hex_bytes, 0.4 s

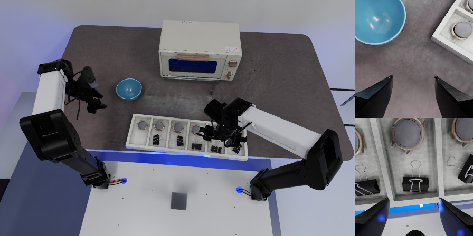R 175 776 326, -1 100 1, 97 1 -25, 58. L -292 718 478, 42 88 21, 44 1 -90, 49. Camera 857, 1 87 49, 100 -2 0

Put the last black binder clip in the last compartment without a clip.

9128017EB8038047D05578008008008008008006E6
